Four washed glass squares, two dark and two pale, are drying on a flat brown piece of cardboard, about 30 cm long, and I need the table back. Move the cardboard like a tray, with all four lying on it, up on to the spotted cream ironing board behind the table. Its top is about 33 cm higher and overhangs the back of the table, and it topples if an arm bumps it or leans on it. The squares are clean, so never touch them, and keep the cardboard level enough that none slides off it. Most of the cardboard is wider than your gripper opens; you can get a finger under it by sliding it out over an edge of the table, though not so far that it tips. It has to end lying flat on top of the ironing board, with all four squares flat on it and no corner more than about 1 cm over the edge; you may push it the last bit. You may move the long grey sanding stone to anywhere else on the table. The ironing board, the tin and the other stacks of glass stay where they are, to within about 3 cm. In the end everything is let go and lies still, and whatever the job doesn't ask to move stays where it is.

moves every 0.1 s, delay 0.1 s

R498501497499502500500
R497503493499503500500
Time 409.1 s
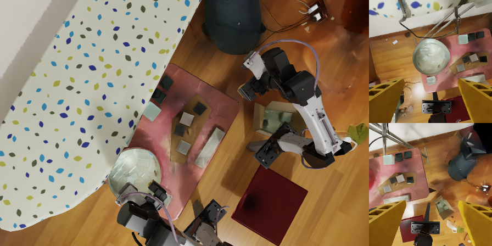C584 R564754312468590530569501572094 L468752214466588534568499573094

R492507484497508499500
R488509477496513499500
R486509470496519500500
R487509467496524500500
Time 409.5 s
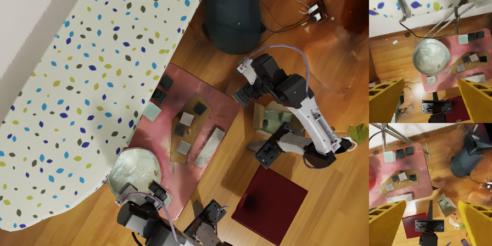C584 R559758306471592526571502570094 L468752214466588534568499573094

R493505476498523500500
R494506478498525500500
R492509476497526500500
R493508479498522500500
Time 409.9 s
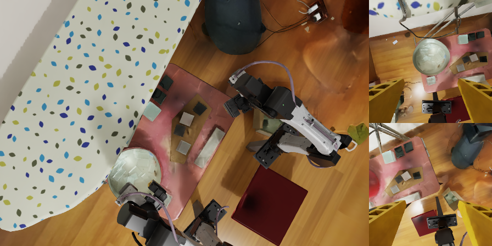C584 R554762296478594526582503557094 L468752214466588534568499573094

R491511479497524500500
R488515477496525499500
R490514480497522499500
R489515480497523499500
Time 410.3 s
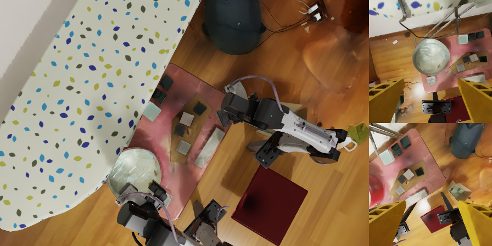C584 R550766286485596525591504542094 L468752214466588534568499573094

R488516477497525500500
R490514480497521500500
R490516479496523499500
R488518477496524499500
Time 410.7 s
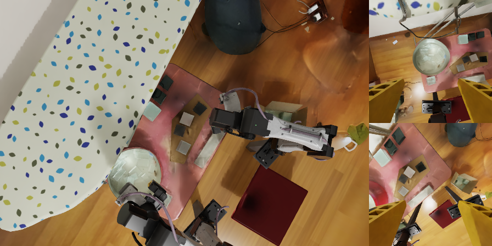C584 R545771278491597522597503525094 L468752214466588534568499573094

R489515480497520500500
R489519479496521500500
R487521476495522501500
R487519478496519501500
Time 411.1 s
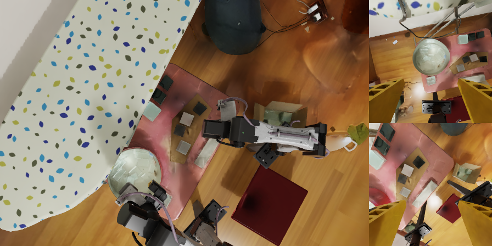C584 R542777272497598520600502508094 L468752214466588534568499573094

R488523476495520500500
R487525475494521501500
R489522478494518500500
R490526479494519500500
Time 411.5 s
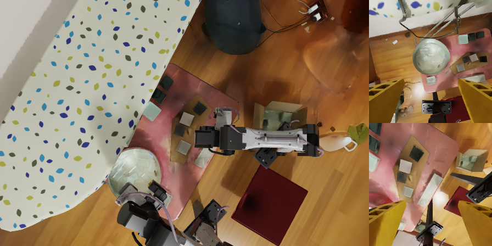C584 R538785264500599515600501490094 L468752214466588534568499573094

R489530479494519500500
R492529480494518500500
R495533482494517499500
R495534485494517500500
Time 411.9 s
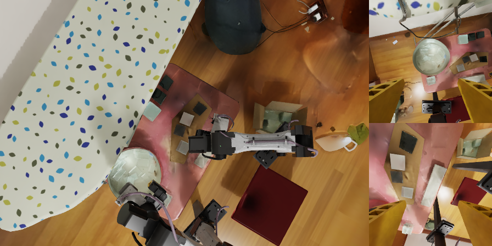C584 R534794259502600509597500474094 L468752214466588534568499573094

R497534486494515499500
R500524490496511498500
R501519492496509499500
R499518494497507501500
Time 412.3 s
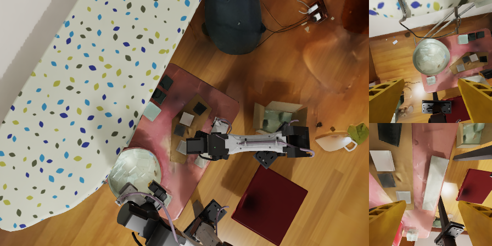C584 R533804256503600504592499462094 L468752214466588534568499573094

R500519496497506500500
R501517497498505499500
R501514498498505499500
R501512499499505500500
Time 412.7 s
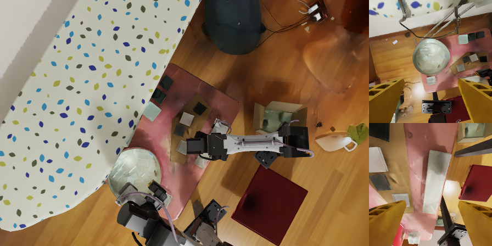C584 R533809255502600501591499458094 L468752214466588534568499573094

R501508499499504500500
R501507499499504500500
R500508499499503500500
R500509499499504500500
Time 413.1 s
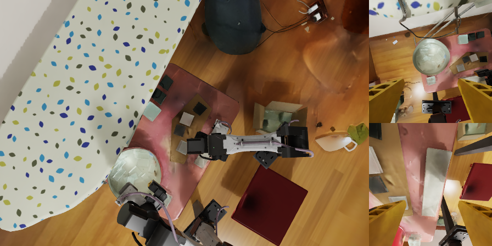C584 R533812254502600500590499456094 L468752214466588534568499573094

R500508500499503499500
R500506500499503499500
R500504500
R500503500
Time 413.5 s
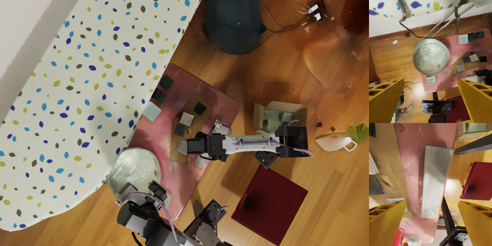C584 R533814254502600499589498455094 L468752214466588534568499573094

R500502501
R500502501
R500502501
hold
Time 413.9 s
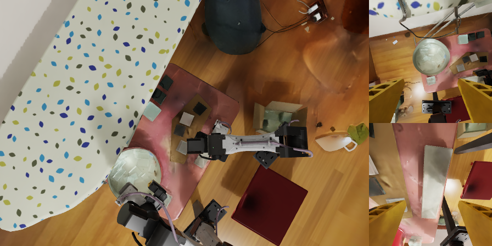C584 R533814254502600499589498454094 L468752214466588534568499573094

hold
hold
hold
R500503500
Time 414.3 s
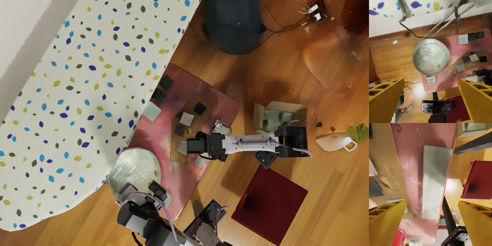C584 R533814254502600499588498453094 L468752214466588534568499573094

R501507499
R503515498500499500491
R504520497500498499491
R505523497500498499489
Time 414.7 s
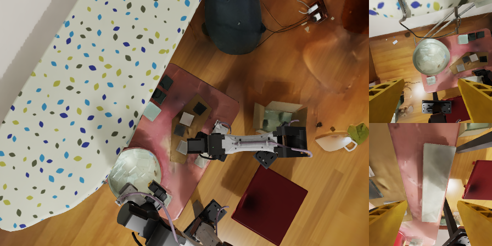C584 R533818254501600499588499453088 L468752214466588534568499573094

R504523497500498499493
R503518497500498499494
R503513498
R501506498500499500460
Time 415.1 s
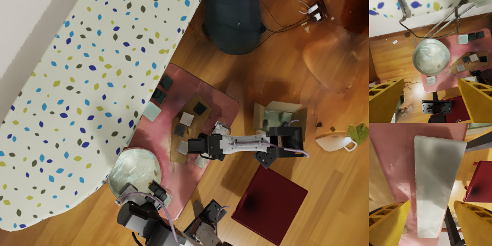C584 R534825254502600499588498453078 L468752214466588534568499573094

R501503498500499500460
R504502498500499498479
R504502498500498498488
R503502498500498498488
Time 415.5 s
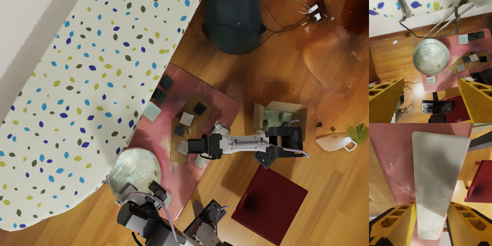C584 R533826254500600499588499453048 L468752214466588534568499573094

R502502498500498499488
R502502498
R502502498
R502497498 L502502502499502500500
R502491498 L503503504498503499500
R504482503500496499490 L509508509495507498500
R506474508500493499490 L513511513493511498500
R505474519500487503490 L516516517490515497500
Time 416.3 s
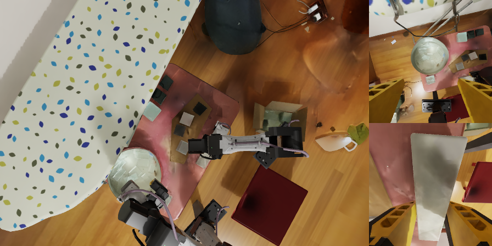C584 R537825254505600499589495454047 L470753215469589533571499570094

R500475529500482507490 L518519518488517497500
R500476538500478510490 L518522519486519497500
R507479541500475509490 L518522519486519497500
R510482543501472508490 L518522518486519498500
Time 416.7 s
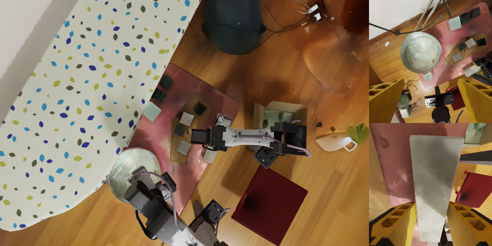C584 R541823262508600497594492467047 L477759222480594528584502555094

R510482543501470508490 L518523517487519498500
R504482532502475508490 L512516510490513499500
R504482532502474508490 L511517510490514499500
R506483537502473507490 L513520513489516499500
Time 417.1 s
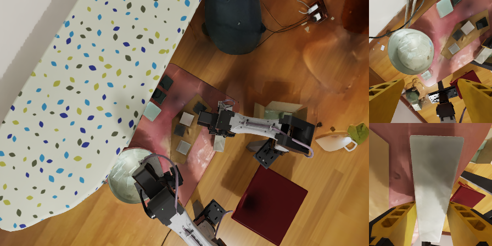C584 R547823273507600496599492489047 L483765228487597520592504538094

R503483531503479507490 L511517511491513499500
R503483532503477507490 L512520511489513498500
R504484535503475507490 L514522512488515498500
R505484541503472507490 L517528516487519498500
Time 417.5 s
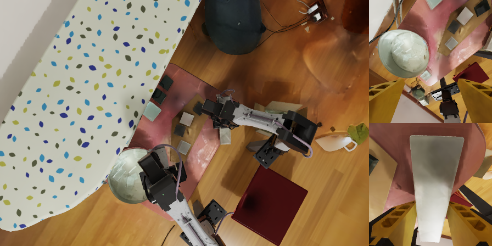C584 R550822281507600495599494510047 L488771232492599511597505523094

R503484542503469507490 L517532517486520498500
R497485540504467507490 L515534516486520498500
R492485540504467507490 L514536516486520498500
R487484532505476507490 L508526511491514500500
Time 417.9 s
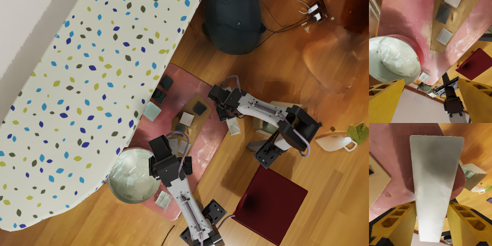C584 R555823290506600493594496535047 L494781237498600497600502502094

R483484530505477507490 L506527510492513501500
R481485530505478507490 L506530510492514501500
R481485529505481507490 L506531509492513500500
R480485528505481507490 L505536506491513500500
